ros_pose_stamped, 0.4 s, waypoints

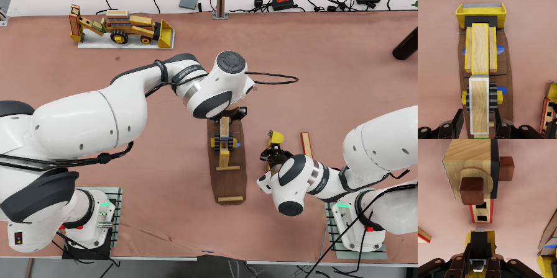R 237 -218 65, 71 -8 -70, 12 99 0, 23. L 300 -8 210, -1 0 -100, -2 -100 0, 44. Camera -49 27 1057, 31 3 -95, 0 -100 -3
right_pose: {position: {x: 0.2366, y: -0.2184, z: 0.0655}, orientation: {x: 0.057, y: 0.919, z: -0.022, w: 0.389}}
right_gripper: {position: 0.0225}
left_pose: {position: {x: 0.3004, y: -0.0085, z: 0.2096}, orientation: {x: -1.000, y: 0.009, z: 0.003, w: 0.001}}
left_gripper: {position: 0.0444}

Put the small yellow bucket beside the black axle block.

right_pose: {position: {x: 0.2299, y: -0.2150, z: 0.0534}, orientation: {x: 0.059, y: 0.921, z: -0.024, w: 0.383}}
right_gripper: {position: 0.0000}
left_pose: {position: {x: 0.3007, y: -0.0078, z: 0.2096}, orientation: {x: -1.000, y: 0.009, z: 0.003, w: 0.005}}
left_gripper: {position: 0.0445}
